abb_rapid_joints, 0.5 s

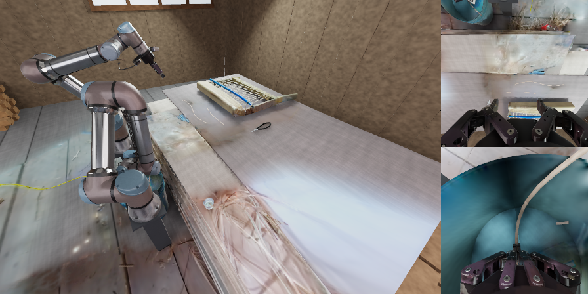R joints 151 -44 151 -183 -90 26, -9 -20 -78, -11 -20 -97, -59 80 -10, 2. L joints 72 -125 113 -103 -81 -14, 380 344 522, 47 2 -88, 0 100 2, 88. Camera 60 -872 919, 41 64 -65, 84 -54 0
T_ROB_R: MoveAbsJ [151.3,-44.2,151.3,-183.3,-90.0,26.4], vmax, fine, tool0;
T_ROB_R: g_MoveTo 2.5;
T_ROB_L: MoveAbsJ [72.5,-125.4,112.7,-103.4,-81.0,-14.3], vmax, fine, tool0;
T_ROB_L: g_MoveTo 87.6;

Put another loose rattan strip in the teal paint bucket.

T_ROB_R: MoveAbsJ [151.2,-33.7,148.4,-189.7,-90.0,26.2], vmax, fine, tool0;
T_ROB_R: g_MoveTo 0.0;
